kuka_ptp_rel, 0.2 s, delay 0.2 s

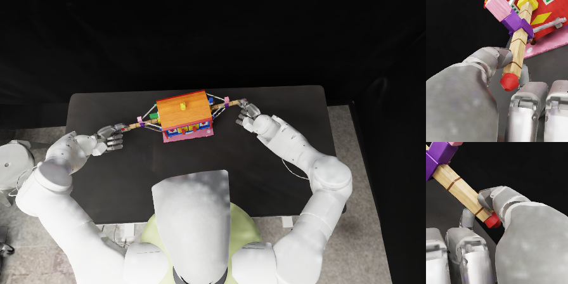R joints 76 -38 -14 67 53 -18 -6, 626 -165 109, 74 67 -2, 1 2 100, 13, tips -38 -83 195, -36 -101 195, -20 -74 103, 1 -77 96, 20 -84 87. L joints 98 -45 -67 60 63 36 -20, 524 296 108, 37 -93 1, 0 -1 -100, 13, tips -41 82 195, -40 103 196, -20 74 102, 0 76 96, 18 82 86. Camera 58 -20 1217, 33 -2 -94, -3 -100 1

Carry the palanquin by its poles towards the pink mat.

R: PTP_REL {A1 -0.17, A2 0.17, A3 -0.04, A4 -0.29, A5 -0.01, A6 0.19, A7 0.01}
R: GRIP(0.0)
L: PTP_REL {A1 -0.19, A2 0.05, A3 0.02, A4 -0.10, A5 -0.02, A6 0.06, A7 0.10}
L: GRIP(0.0)
